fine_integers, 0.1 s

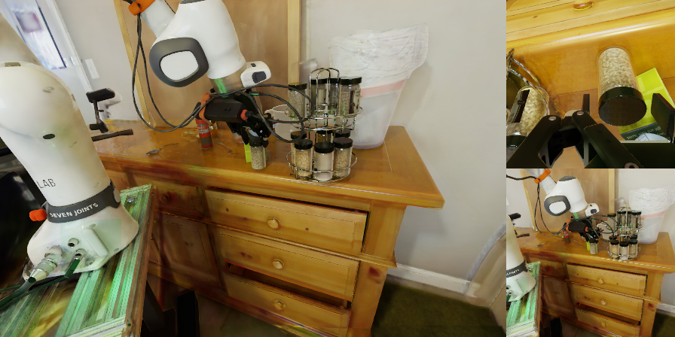R 424 55 84, 30 21 -93, -58 81 -1, 62. Camera 246 -497 300, 25 85 -46, 94 -33 -10
42391,5517,8353,-8501,26419,1556,6168

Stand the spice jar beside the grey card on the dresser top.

39972,3916,13655,-8387,26453,1646,6197
